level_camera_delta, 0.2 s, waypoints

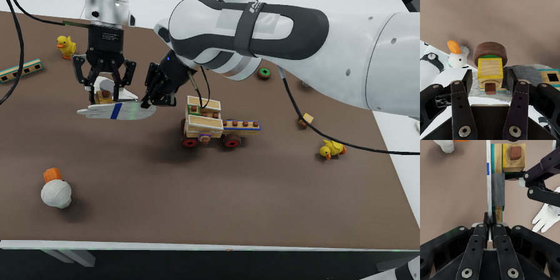R -70 554 440, -54 82 -18, -38 -4 92, 6. L -168 544 434, -4 80 -60, 87 32 38, 54. Camera 714, 14 84 53, 99 -16 0

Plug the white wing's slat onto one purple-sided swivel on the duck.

R501500497500500500495 L501500501500499500499
